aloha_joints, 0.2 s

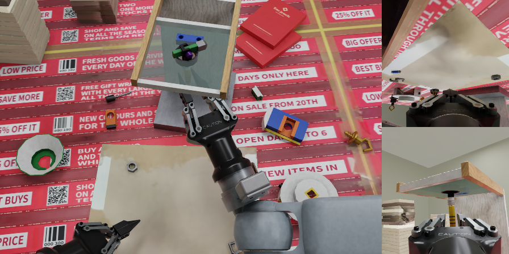R joints 13 47 -77 114 49 29 65, 575 -19 257, 91 31 27, 33 -94 -2, 24. L joints -17 -7 82 -126 117 -1 -7, 387 100 61, 49 -73 -48, 82 57 -2, 0. Camera 126 24 840, 51 -6 -86, -11 -99 0
[-0.301, -0.116, 1.432, -2.203, 2.036, -0.021, -0.119, 0.00, 0.234, 0.820, -1.344, 1.995, 0.850, 0.504, 1.132, 0.24]

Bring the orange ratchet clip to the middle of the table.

[-0.301, -0.116, 1.432, -2.203, 2.036, -0.021, -0.119, 0.00, 0.203, 0.803, -1.329, 2.018, 0.819, 0.493, 1.139, 0.24]
